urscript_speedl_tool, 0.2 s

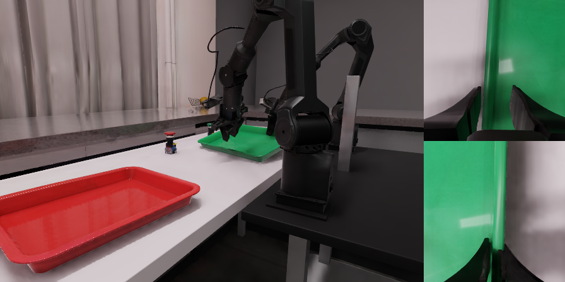R 230 163 1011, -41 91 0, 70 31 64, 7. L 58 149 862, -2 89 45, 69 -31 65, 31. Camera 224, 0 19 98, 100 -1 0

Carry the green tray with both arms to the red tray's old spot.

speedl(in_tool([-0.022, 0.042, 0.058, 0.00, 0.01, 0.03]), a=5) # right
rq_move(255) # right
speedl(in_tool([0.076, 0.020, 0.000, -0.04, 0.00, 0.10]), a=5) # left
rq_move(144) # left
